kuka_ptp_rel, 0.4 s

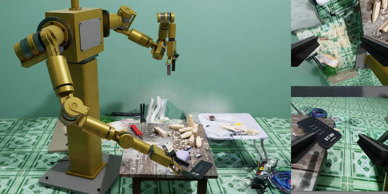R joints -66 59 49 -53 26 4 16, 678 -263 333, 78 35 -51, 43 -90 3, 89. L joints 35 52 -64 -112 -72 136 -65, 364 480 583, 1 0 -100, -2 -100 0, 91. Camera 930 -1618 1207, -32 88 -34, 94 34 0

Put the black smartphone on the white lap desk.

R: PTP_REL {A1 0.63, A2 0.62, A3 -0.96, A4 2.33, A5 -1.36, A6 -2.17, A7 16.43}
R: GRIP(90.7)
